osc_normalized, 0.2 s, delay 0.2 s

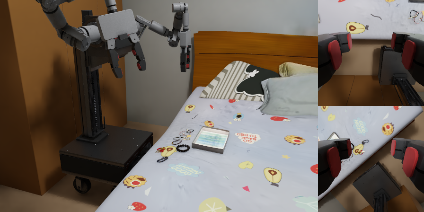R 415 -426 1076, 28 -1 -96, -65 -74 -18, 106. L 468 423 920, 3 -3 -100, -1 -100 3, 106. Base. Camera 1024 -1656 1391, -33 88 -34, 94 35 0

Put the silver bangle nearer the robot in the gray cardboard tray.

[0.000, 0.000, 0.000, 0.000, 0.000, 0.000, -1.00, 0.000, 0.000, 0.000, 0.000, 0.000, 0.000, -1.00, 0.050, 0.036, 0.000]
